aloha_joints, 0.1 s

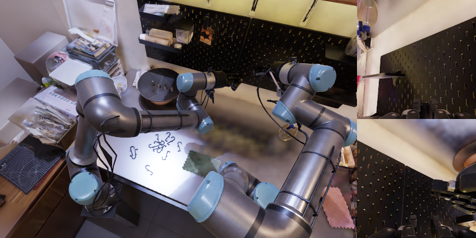R joints 53 -123 121 -126 -46 -42, 480 -327 456, 76 29 -58, -36 93 0, 23. L joints 31 -62 94 -199 -97 2, 501 -284 381, 39 -89 -23, 92 40 0, 15. Camera -192 -24 1038, 56 3 -83, 6 -100 0
[0.539, -1.077, 1.640, -3.468, -1.696, 0.032, 0.17, 0.926, -2.139, 2.108, -2.192, -0.808, -0.734, 0.26]

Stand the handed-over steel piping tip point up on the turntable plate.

[0.627, -1.069, 1.824, -3.636, -1.556, -0.011, 0.00, 0.927, -2.138, 2.109, -2.192, -0.808, -0.733, 0.27]
